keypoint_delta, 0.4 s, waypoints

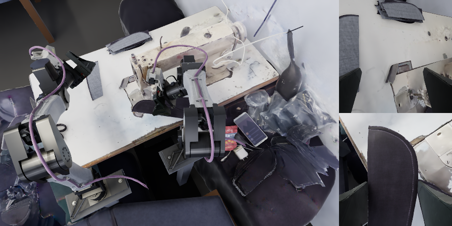R -58 739 399, -85 53 -4, 9 20 98, 69. L -337 692 539, 13 34 93, 76 -63 13, 86. Camera 857, 0 90 44, 100 1 0

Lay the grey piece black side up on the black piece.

R530526530530548536512508482 L497526553485567495447513472
